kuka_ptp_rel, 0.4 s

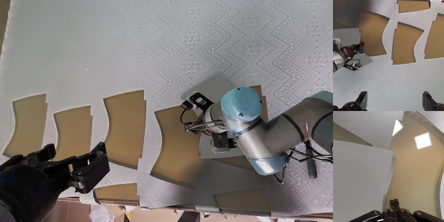R joints 123 -52 95 -143 -68 25, 456 239 17, -7 40 -91, -15 90 41, 0. L joints 73 -127 111 -101 -80 -16, 371 403 438, 49 3 -87, -4 100 1, 88. Camera 359 172 806, 20 21 -96, 4 -98 -21

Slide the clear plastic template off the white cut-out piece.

R: PTP_REL {A1 -0.88, A2 -0.29, A3 0.43, A4 0.20, A5 0.15, A6 -0.94}
